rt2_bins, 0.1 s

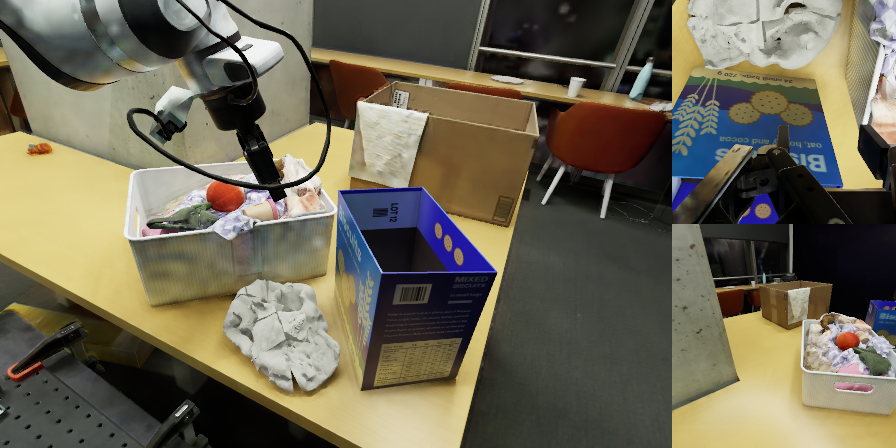R 601 -70 269, 29 -25 -93, 63 77 -1, 55. Camera 174 -438 542, 74 43 -51, 54 -84 7

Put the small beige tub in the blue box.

0 129 139 128 128 129 130 97
